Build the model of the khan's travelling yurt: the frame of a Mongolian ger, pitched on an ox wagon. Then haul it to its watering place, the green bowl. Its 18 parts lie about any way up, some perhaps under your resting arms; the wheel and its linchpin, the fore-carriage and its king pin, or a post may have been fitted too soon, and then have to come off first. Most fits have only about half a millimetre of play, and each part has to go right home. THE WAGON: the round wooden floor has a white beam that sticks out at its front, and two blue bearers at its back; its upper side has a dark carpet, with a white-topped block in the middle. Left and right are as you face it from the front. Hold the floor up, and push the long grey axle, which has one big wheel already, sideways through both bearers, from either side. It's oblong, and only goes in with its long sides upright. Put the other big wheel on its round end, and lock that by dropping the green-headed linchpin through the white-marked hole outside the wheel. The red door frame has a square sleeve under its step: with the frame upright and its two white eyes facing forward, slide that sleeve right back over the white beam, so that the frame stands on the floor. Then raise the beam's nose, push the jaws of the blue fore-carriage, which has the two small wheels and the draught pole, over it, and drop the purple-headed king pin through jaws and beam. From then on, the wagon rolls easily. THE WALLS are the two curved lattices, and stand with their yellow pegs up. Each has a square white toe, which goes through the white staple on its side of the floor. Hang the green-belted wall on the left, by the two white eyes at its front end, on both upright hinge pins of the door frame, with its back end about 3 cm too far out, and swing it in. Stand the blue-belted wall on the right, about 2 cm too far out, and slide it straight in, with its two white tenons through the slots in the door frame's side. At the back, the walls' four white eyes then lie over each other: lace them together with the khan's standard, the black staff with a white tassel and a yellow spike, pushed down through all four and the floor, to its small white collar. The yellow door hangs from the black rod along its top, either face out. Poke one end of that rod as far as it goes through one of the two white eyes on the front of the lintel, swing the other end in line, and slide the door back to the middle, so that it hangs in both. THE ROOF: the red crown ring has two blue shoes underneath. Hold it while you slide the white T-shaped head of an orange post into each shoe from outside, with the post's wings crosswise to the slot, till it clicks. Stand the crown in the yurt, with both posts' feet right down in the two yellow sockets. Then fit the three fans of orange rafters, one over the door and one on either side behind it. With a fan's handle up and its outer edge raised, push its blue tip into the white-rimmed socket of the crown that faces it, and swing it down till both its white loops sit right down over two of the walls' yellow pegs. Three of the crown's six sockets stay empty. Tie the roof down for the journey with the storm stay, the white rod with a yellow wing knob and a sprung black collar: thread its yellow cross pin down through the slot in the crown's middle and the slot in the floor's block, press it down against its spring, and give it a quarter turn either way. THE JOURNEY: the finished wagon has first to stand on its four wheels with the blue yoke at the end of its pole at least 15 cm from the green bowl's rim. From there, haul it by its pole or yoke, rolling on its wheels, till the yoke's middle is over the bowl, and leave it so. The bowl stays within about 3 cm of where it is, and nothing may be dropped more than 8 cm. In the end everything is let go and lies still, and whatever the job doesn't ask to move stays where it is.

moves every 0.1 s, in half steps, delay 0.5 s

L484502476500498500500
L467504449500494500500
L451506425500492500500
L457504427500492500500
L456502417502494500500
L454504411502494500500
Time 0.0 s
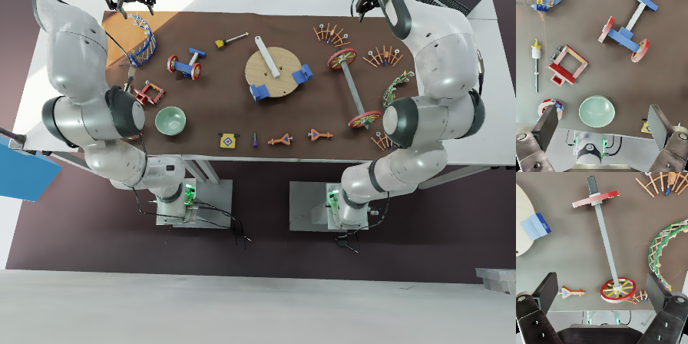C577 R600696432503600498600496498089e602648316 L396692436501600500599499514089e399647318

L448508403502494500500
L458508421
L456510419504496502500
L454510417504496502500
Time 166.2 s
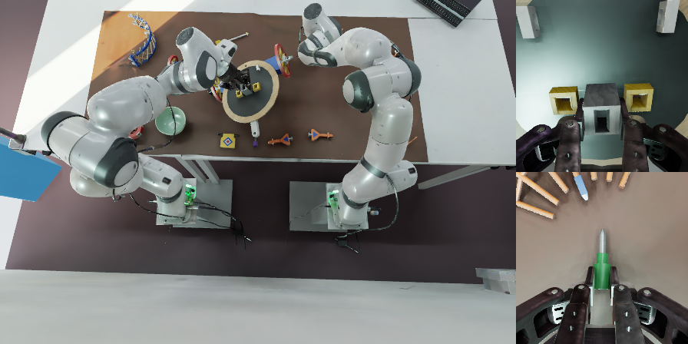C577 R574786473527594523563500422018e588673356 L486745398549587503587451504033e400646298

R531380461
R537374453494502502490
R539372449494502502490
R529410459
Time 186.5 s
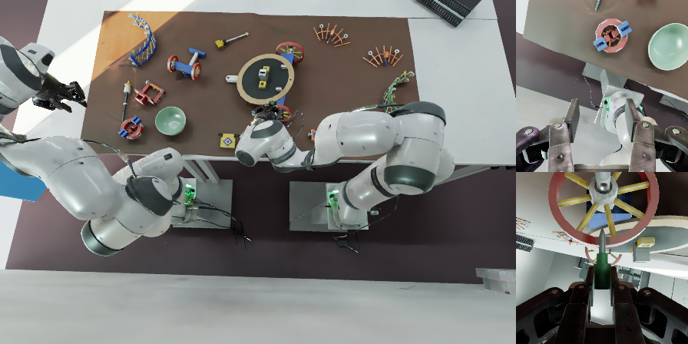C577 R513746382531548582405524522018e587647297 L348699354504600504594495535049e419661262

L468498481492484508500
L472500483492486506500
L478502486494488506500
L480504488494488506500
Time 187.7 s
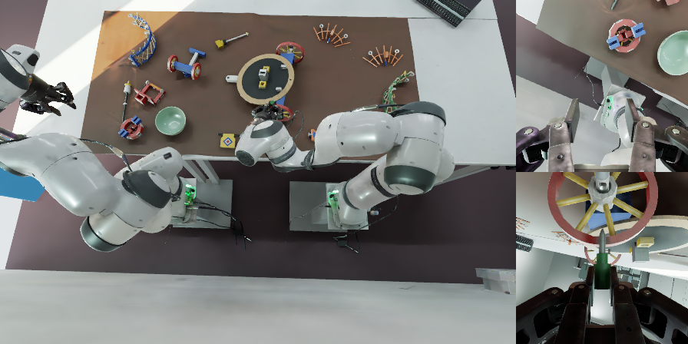C577 R512746383531548582405524522018e587647297 L341698351502600502589497545049e418659265

hold
hold
hold
hold
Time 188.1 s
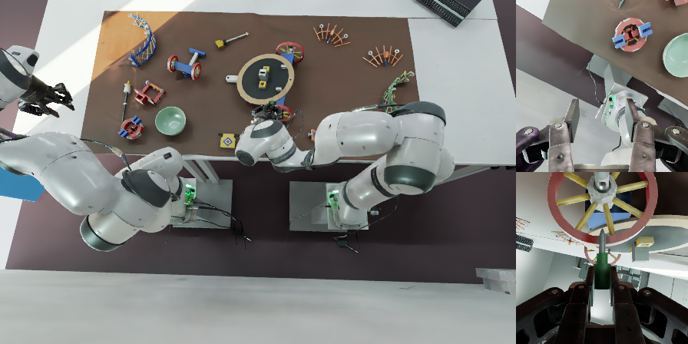C577 R512746383531548582405524522018e587647297 L340698350501600501588498547049e418659265

hold
hold
R502516496
R504528494
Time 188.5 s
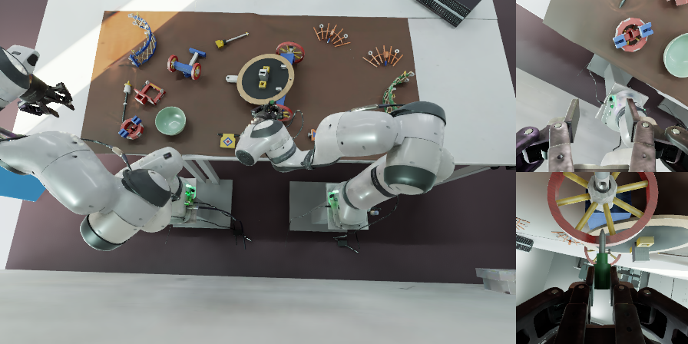C577 R512746383531548582405524522018e587647297 L340698350501600501588499547049e418659265

R506534492
R508542492
R506544492
R504542492
R502538492
R502534494
R502534492
R502534492506498502490
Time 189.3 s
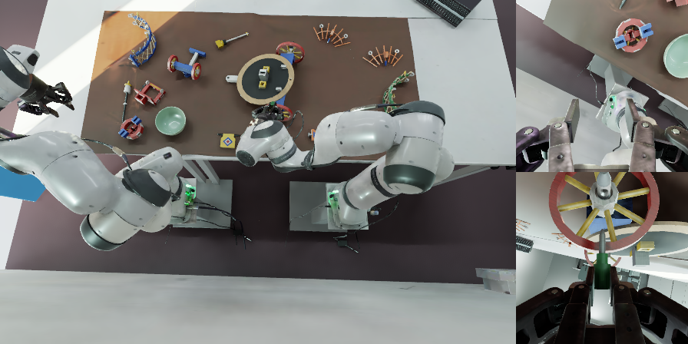C577 R513749382532549581406525522018e587647298 L340698351501600501588499547049e418659266

R500528492506498502490
R498524494506500504490
R498518496506500504490
R498514496506500504490
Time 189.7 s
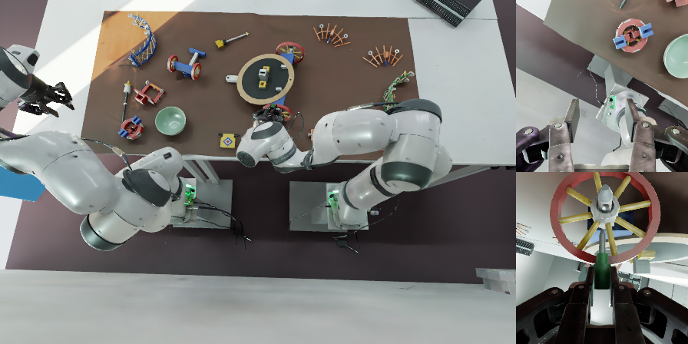C577 R514752382532550581406526522018e586647299 L340698351501600501588499547049e418659266

R498514496506498504490
R498514496506498504490
R498514496
R498510496
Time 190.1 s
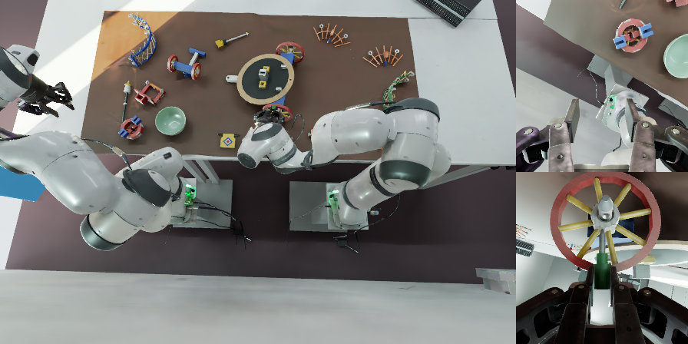C577 R514754381532550581406526522018e585647300 L340698351501600501588499547049e418659266

R498504498
hold
hold
hold
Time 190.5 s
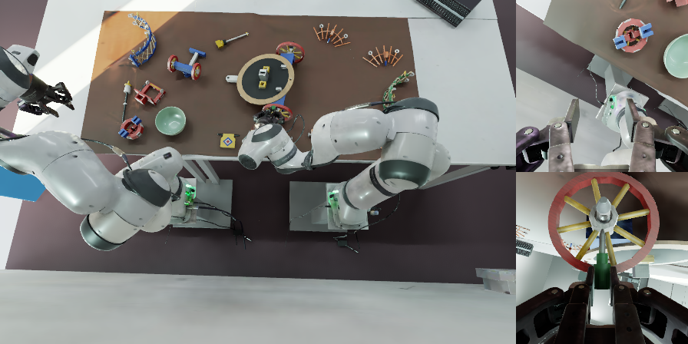C577 R514755381531548582405524522018e585647301 L340698351501600501588499547049e418659266

hold
hold
hold
R500496502
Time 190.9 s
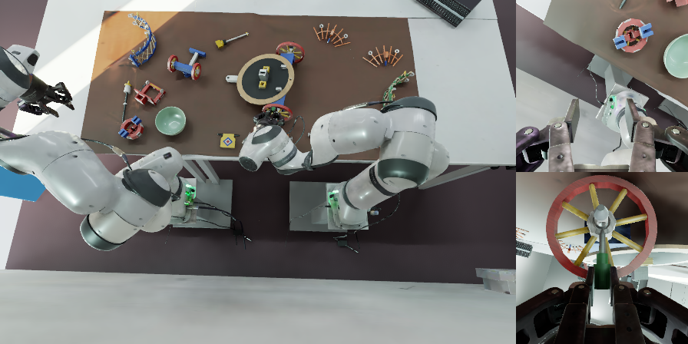C577 R514756380530548582405524521018e584648301 L340698351501600501588499547049e418659266

R502496502
R502496502
R502498498498502498490
R502500494496502496490
R502500494496502496490
R502500494496502496490
R502500494496502496490
R502500496496504496490
R502500496496504496490
R502500496494502496490
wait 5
R500504502
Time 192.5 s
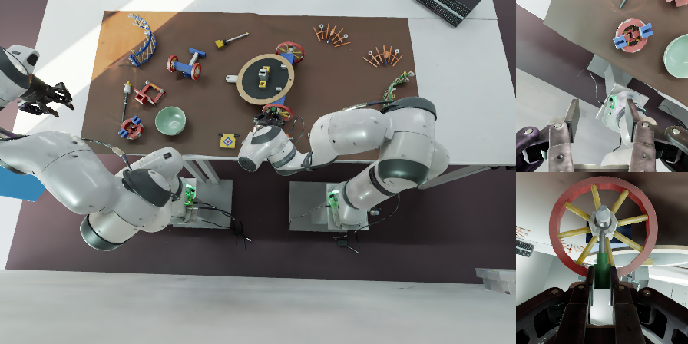C577 R514756380532549581406526522018e584648301 L340698351501600501588499547049e418659266

R502506502
R502508502
R502510500
R502512500
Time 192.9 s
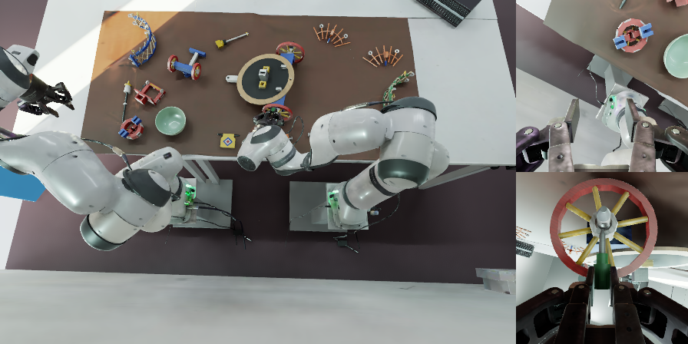C577 R514756380532549581406526522018e584648301 L340698351501600501588499547049e418659266

R502514500
R502514500
R502516500
R502516500
R504516500
R504518500
R504520500
R504520500
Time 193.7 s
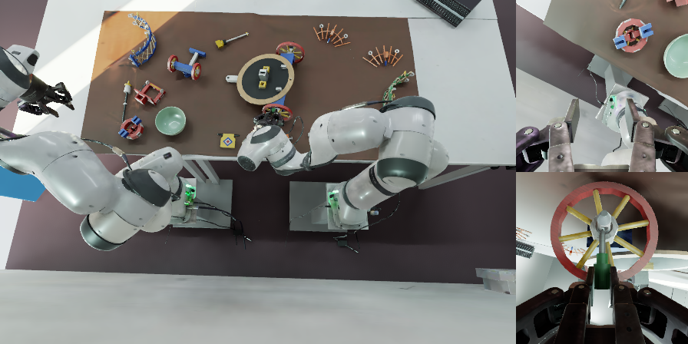C577 R514757380533550580406527522018e583648302 L340698351501600501588499547049e418659266

R502518500
R502516500
R500514498504500504490
R500514498504500504490
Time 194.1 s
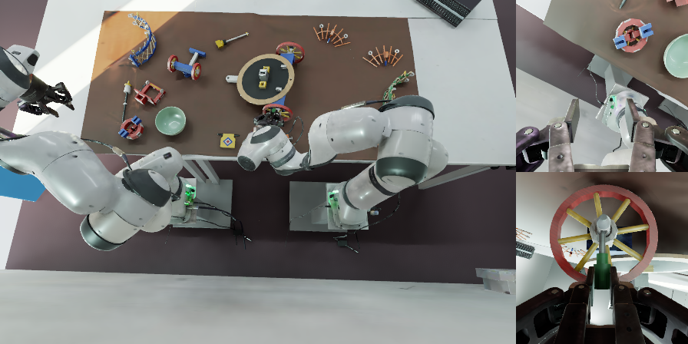C577 R515758380533550580406527522018e583648302 L340698351501600501588499547049e418659266

R500512498504500504490
R500512498504498504490
R498510498
R498506498
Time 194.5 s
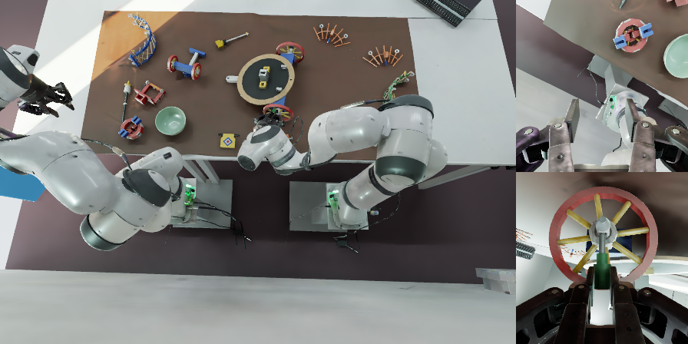C577 R515759380533550580406528522018e583648303 L340698351501600501589499547049e418659266

hold
R496496498
R496494500
R496494500
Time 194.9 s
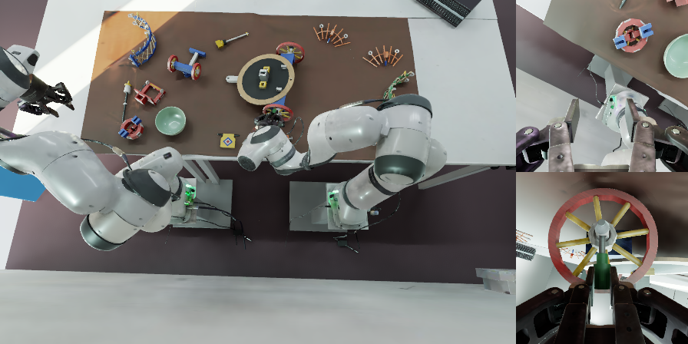C577 R515760380533550580406526523018e582648303 L340698351501600501589499547049e418659266

R498494500
R500494500
R500494500
R500494500
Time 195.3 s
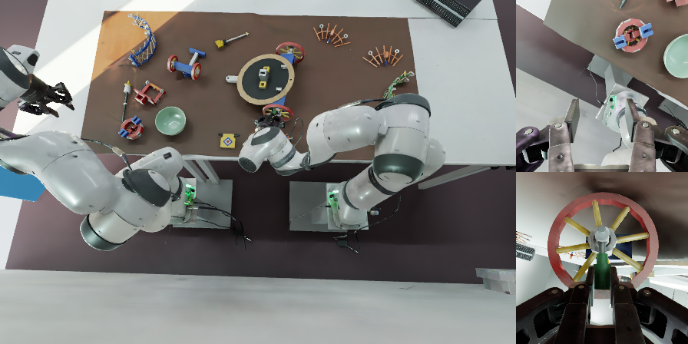C577 R515761380533550580406526522018e582648304 L340698351501600501589499547049e418659266

R502494500
R502498500
R504502500
R504506498
R506510498
R506514498
R506518498
R506516498
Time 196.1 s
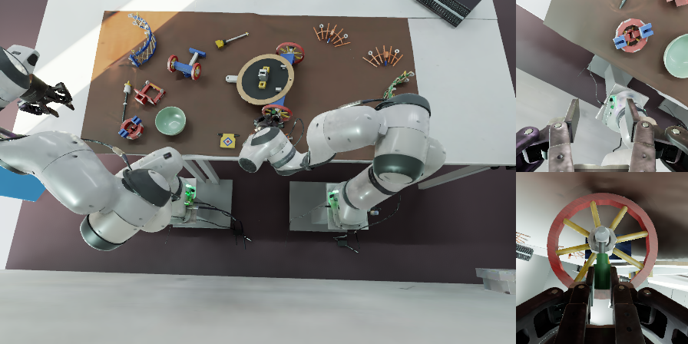C577 R515761379532550581406526522018e582648304 L340698351501600501589499547049e418659266

R504514498
R504512498
R504512498
R504512498
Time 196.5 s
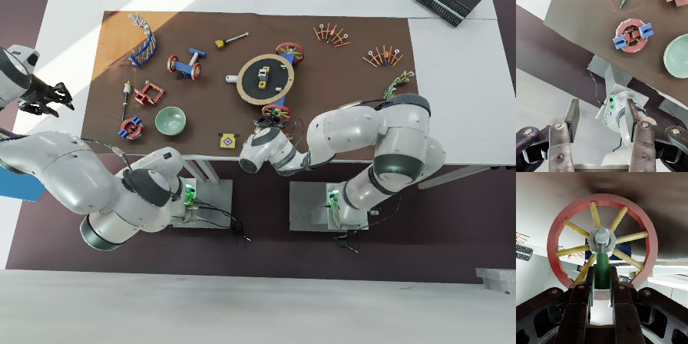C577 R515762379531549581406525521018e582648304 L340698351501600501589499547049e418659266

R504512498
R502512498
R502512498
R500510500
R500508500
R500506500
hold
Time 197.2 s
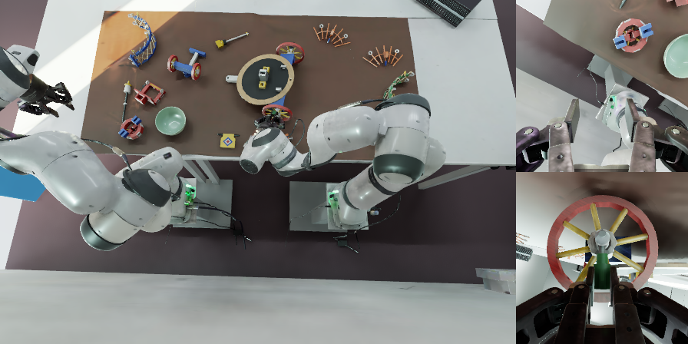C577 R515762379531549581406525521018e582648304 L340698351501600501589499547049e418659266

hold
hold
R498498502
R498496502
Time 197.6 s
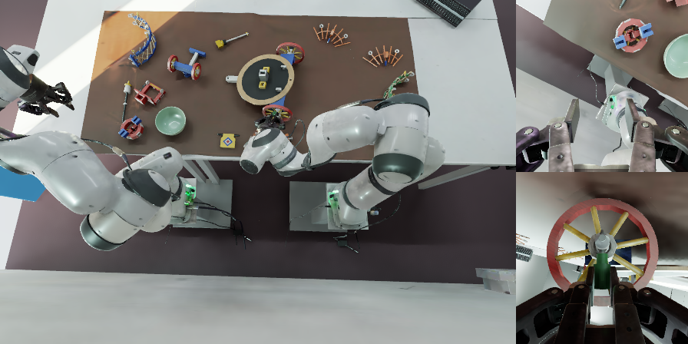C577 R516763379532550581406525521018e581648304 L340698351501600501589499547049e418659266

R498496502
R498496502
R498496502
R498496502
R498496502500502500514
R498496502
R498496502500502500512
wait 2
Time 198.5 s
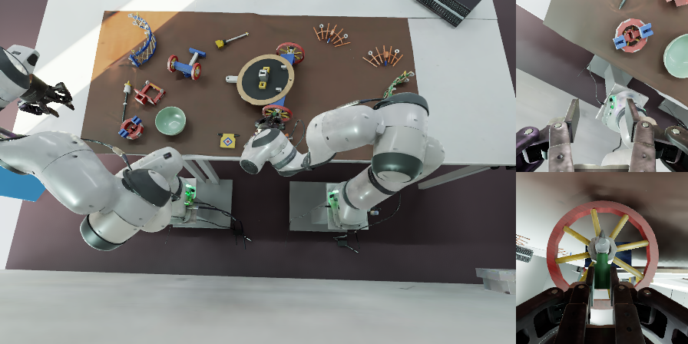C577 R516764379532550581406526521018e581649305 L340698351501600501589499547049e418659266

R504500498
R498490482
R493484470
R491480466
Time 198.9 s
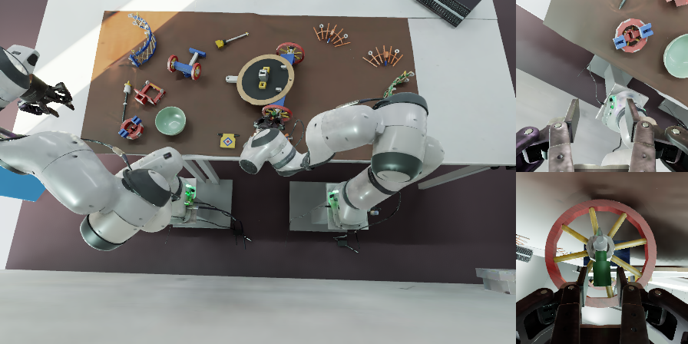C577 R515763379532550581406525522030e581649305 L340698351501600501589499547049e418659266

R489476464
R493474466
R495474470
R499474474
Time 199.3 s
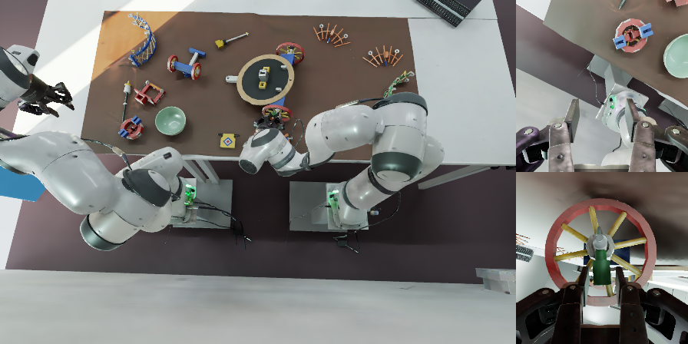C577 R514763377532550581406525522030e581649304 L340698351501600501589499547049e418659266

R500474478
R500472478
R502472478
R502470480
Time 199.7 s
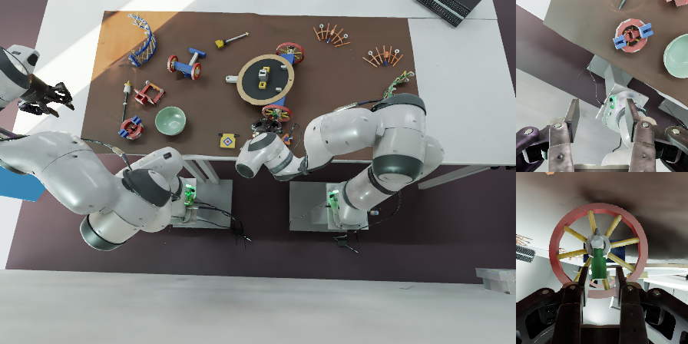C577 R512761374532550580406525523030e580649304 L340698351501600501589499547049e418659266

R504472484
R506474490
R508478492
R510478494
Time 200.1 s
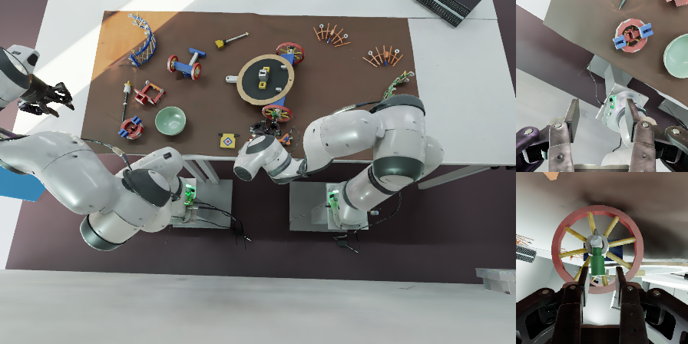C577 R511760371533550580406524523030e580649303 L340698351501600501589499547049e418659266

R510480494
R510480494
R510480494
R510484496
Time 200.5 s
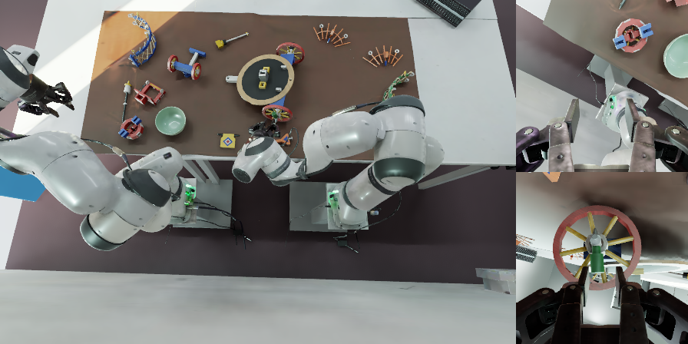C577 R510760370533550580406524523030e581649302 L340698351501600501589499547049e418659266

R510492498
R510500500
R508506502
R504508502
R498508502
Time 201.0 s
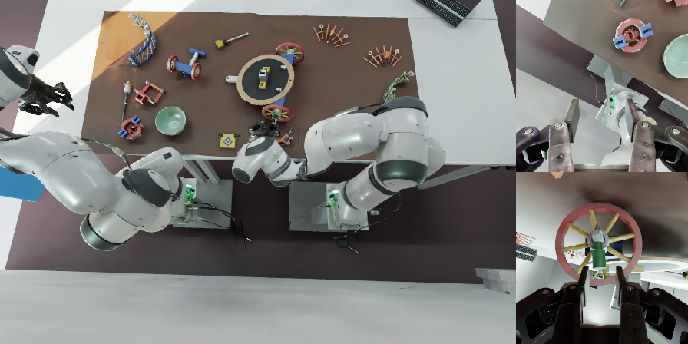C577 R510757369533550580406525522030e582648301 L340698351501600501589499547049e418659266

R494506502
R494504500
R494504500
R494504500
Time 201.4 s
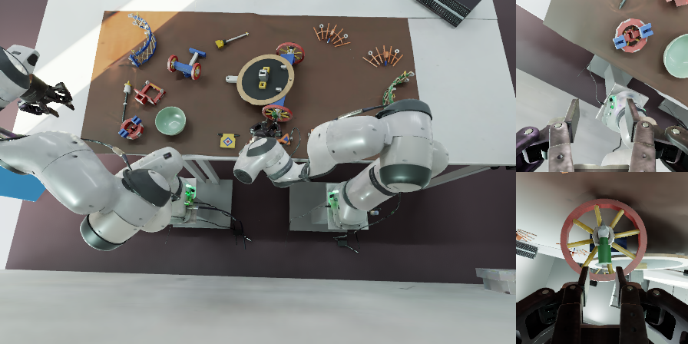C577 R512756369533549581406526523030e583648299 L340698351501600501589499547049e418659266

R496504500
R496502502
hold
hold
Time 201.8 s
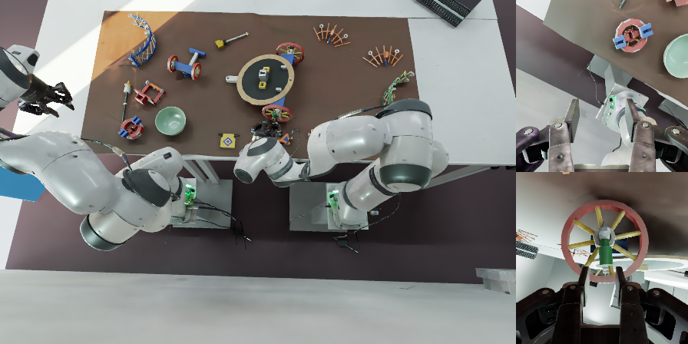C577 R512757369533550580406526522030e583648299 L340698351501600501589499547049e418659266

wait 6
R504488512502510504500 L518514520502496502500
R511476526504518510500 L535526541502492502500
R519464536506526514500 L551538559502486504500
R521466530506524512500 L545534549500488506500
R525462529506528512500 L547536551500486506507
R529458527506530514500 L549538553502484506507
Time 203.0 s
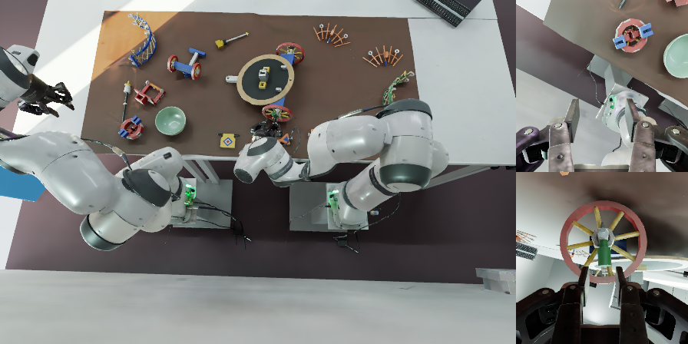C577 R512757369533550580406526522030e583648300 L340698351501600501589499546049e419659266

R533452529508534516500 L555542561504482504507
R530460523506528512500 L543534547502486504500
R532458523506528512500 L545536547502486504500
R534458523506530514500 L547536551502484504500
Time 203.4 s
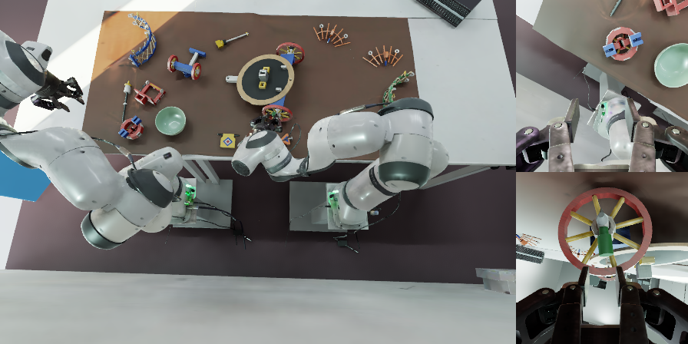C577 R513753375538550578407519533030e583648300 L347704360499600502586499551052e420659266

R538452525508532516500 L553542561502482506500
R532458519506526512500 L543534549502486506500
R534458519506528512500 L545536551500486504507
R536458519506530514500 L545538555502484504507
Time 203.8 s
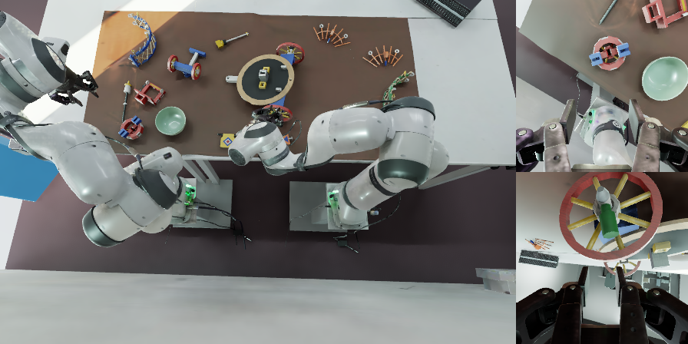C577 R516748380544551574411512544030e584648301 L354709368498600504583500556056e421659267

R540456523506534516500 L551544563502482504507
R534464517506528514500 L539538553500486504500
R534462517506528514500 L541540555498486502500
R536462515506530514500 L543542561498486502500
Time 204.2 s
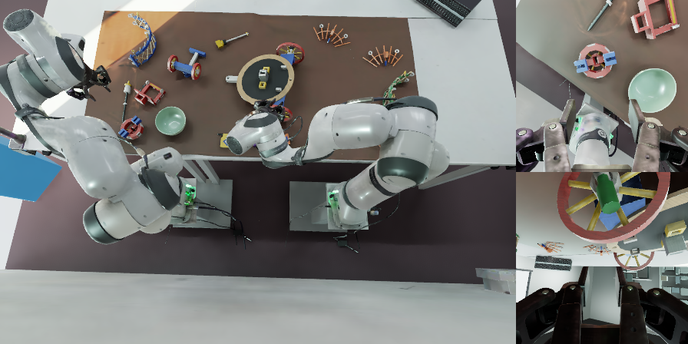C577 R519744384548551571416506553030e584648302 L360713375495600505580501561057e422659267

R540458519506532514500 L549546571500484502500
R534464513504528512500 L539540559498486502500
R534466513504528514500 L543542561498486500507
R534466513506530514500 L545544565498486500507
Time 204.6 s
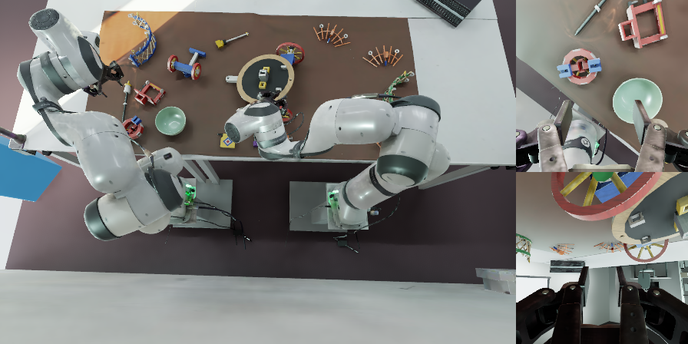C577 R523739389553553566423499563030e585647302 L367718382492599508575501566063e423659269

R538462515506534516500 L551548573500484502506
R532468511506528512500 L541542559498488500500
R534468511504528514500 L545544561498488500500
R534470511504530514500 L547546565498486500500
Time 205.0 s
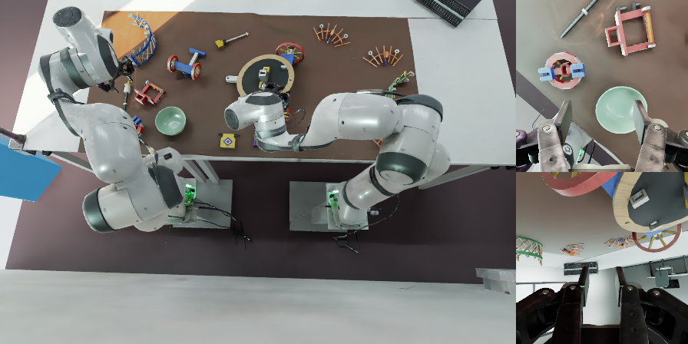C577 R526735393557555561431493572030e586647303 L373723391490599508571501570064e423657272

R538468513506532516500 L553548573500484500500
R532472507504528512500 L545540561498488500500
R532472507504528514500 L547540565498488500500
R534472507504530514500 L549538571498486500500
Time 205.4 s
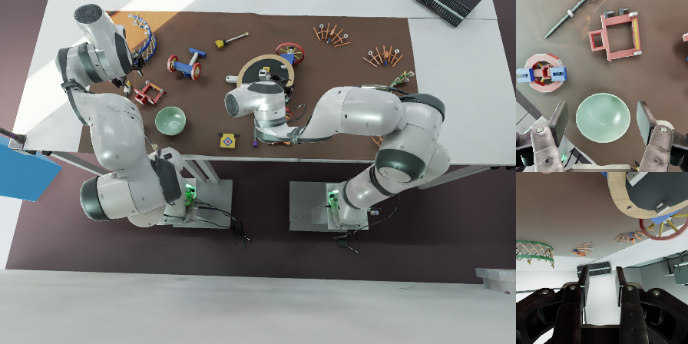C577 R531730397561557555442485580030e586647304 L380729400488599509566501575070e423655278

R536468511506532516500 L554540581500484500500
R530474507504528512500 L543532569498488500500
R532474507504528514500 L539536571496488500500
R532476505504530514500 L537538575496486500500
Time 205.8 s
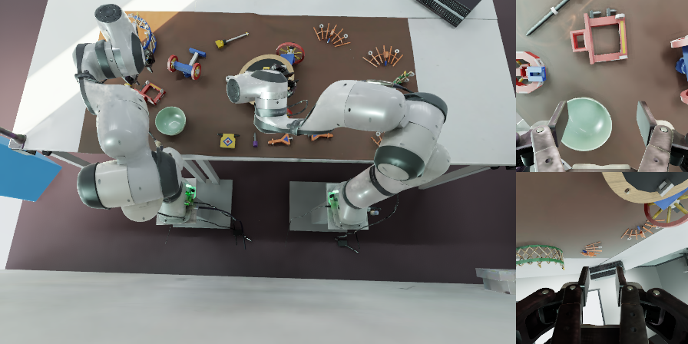C577 R534727401563560549452480585030e587647305 L386734406485598510562501579070e422653283

R536474509504534516500 L540542583498484502500
R528478503502528512500 L533534573498488504500
R528478505502528514500 L537536575498488504500
R528478505504530514500 L538538579498488504500
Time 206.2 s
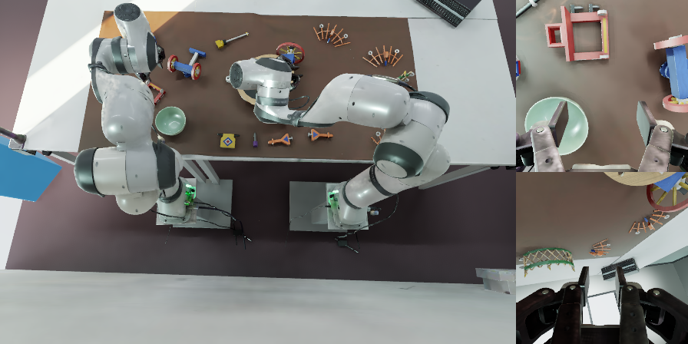C577 R539723404565563543465474590030e587647306 L395740415484598511556499583070e421650291

R532478509504532516500 L544542585498486504500
R526482505502528514500 L537534573498488502500
R528482507502530514500 L538540577498488500500
R528482507504532516500 L536546581498488500500
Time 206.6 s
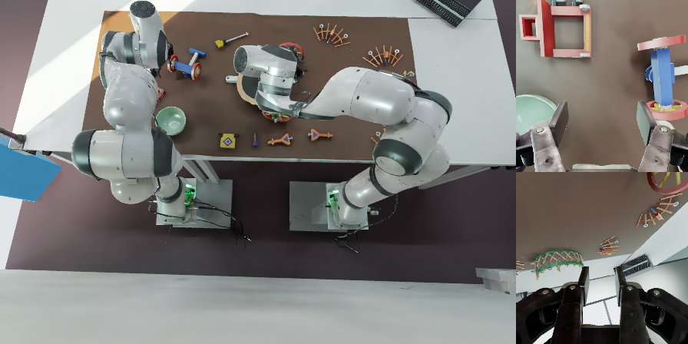C577 R543720407566566537478470593030e588647307 L401745423482598511550499586070e419649300

R530480507504534516500 L540552585500486500500
R534480511504536518500 L540566583500488498500
R536478513504540520500 L536578581500490496500
R532480511504536518500 L527578573498490494500
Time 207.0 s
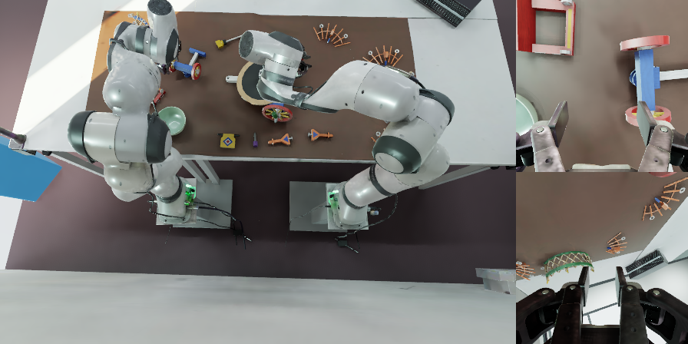C577 R547717410565569532490467594030e589647308 L407750430479597511546500589070e415648309

R536478515504540520500 L519558558498494492500
R538478517504544522500 L513534544498496492500
R544478519505550526500 L509512532
R546478523505552528500 L506500524
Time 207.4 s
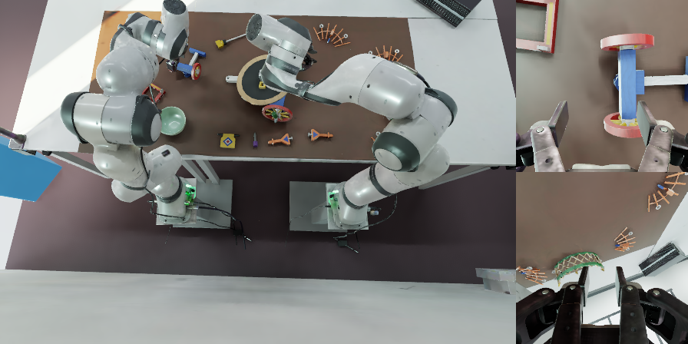C577 R554713414563574524509462592030e590647309 L412759439474596511540500592070e406649323

R546478525505552528500 L502496520
R546478523505552526500 L502496518
R544480521505552526500 L502500516
R542480521505552528500 L504504510
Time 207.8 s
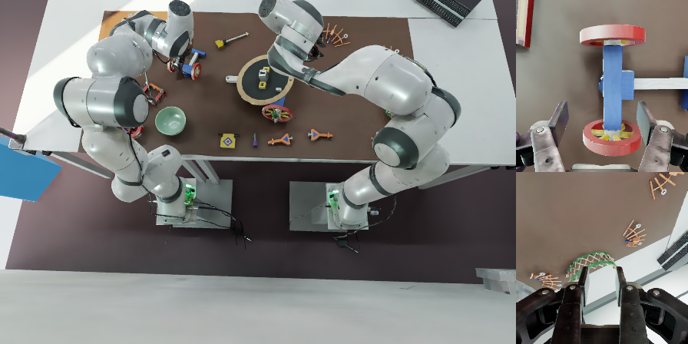C577 R560709417559579517528461588030e591647310 L414765442478597509538500592070e400650331

R542482519505552528500 L502506506
R544482519503550528500 L502506500
R544482519503550528500
R544482519503550528500
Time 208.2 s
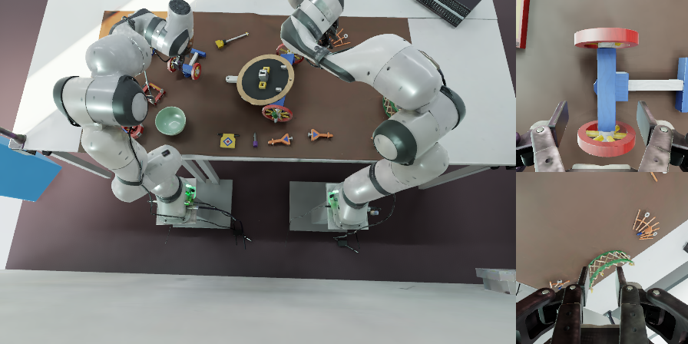C577 R569705422551586508553461576030e593647312 L414764444477597511538499592070e399651332

R544482517505552528500 L498496496
R542484517505550528500 L498496498
R542484515505550528500 L498496498
R542486515505550528500 L496496498
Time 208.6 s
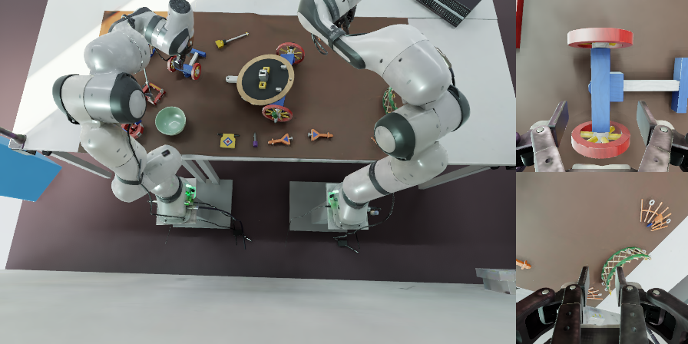C577 R578702425540592501574467558030e595648314 L414765445478597510538499593070e398651334

R524490510504536520500 L496498498
R522492510504532520500 L496498498
R516494510504530520500 L496498498
R516494512504530520500 L496498498
